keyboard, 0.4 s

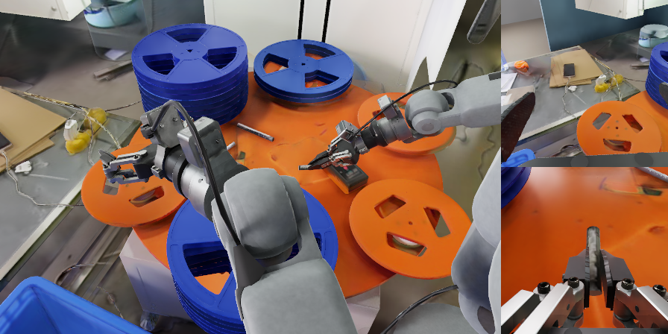R 151 746 728, -83 56 -4, -4 0 100, 13. L -190 420 477, -67 27 69, 72 -1 70, 100. Camera 808, 0 72 70, 100 1 0

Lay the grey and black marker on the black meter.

R> d55 f2 w11 e1 x13
